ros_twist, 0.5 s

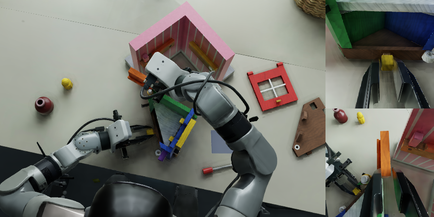R 336 43 152, 21 66 -72, 94 -34 -3, 13. L 240 38 26, 42 -87 -26, -90 -44 2, 16. Camera 77 -32 936, 25 5 -97, 20 -98 0

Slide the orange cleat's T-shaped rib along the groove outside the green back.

right_twist: {linear: {x: -0.005, y: -0.012, z: 0.001}, angular: {x: 0.00, y: 0.00, z: 0.00}}
right_gripper: {position: 0.000}
left_twist: {linear: {x: 0.001, y: 0.001, z: 0.000}, angular: {x: 0.00, y: 0.00, z: 0.00}}
left_gripper: {position: 0.000}
